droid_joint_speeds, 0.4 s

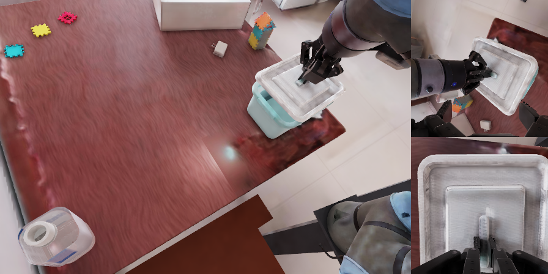R joints 134 -54 64 -102 -85 -62, 422 327 191, -5 8 -100, -95 -30 3, 13. L joints 116 -111 113 -104 -129 -17, 357 442 379, 41 -49 -77, -49 59 -64, 88. Camera 105 848 686, 38 -30 -88, -34 -93 17

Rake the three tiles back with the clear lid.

[-0.22, -0.06, 0.08, -0.02, 0.64, -0.51, 1.00, 0.00, 0.00, 0.00, 0.00, 0.00, 0.00, 0.00]
